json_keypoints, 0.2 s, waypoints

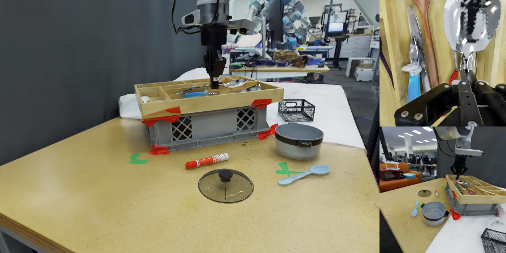R 719 -18 177, -1 -3 -100, -81 59 -1, 6. Camera 311 581 312, 61 -71 -35, -77 -64 -4
{"arm": {"points": [719.6, -14.7, 297.0, 729.2, -25.8, 177.2, 707.9, -10.1, 176.9]}}

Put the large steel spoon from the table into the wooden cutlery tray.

{"arm": {"points": [728.1, -16.3, 274.0, 736.0, -21.8, 154.0, 719.2, -10.3, 154.0]}}
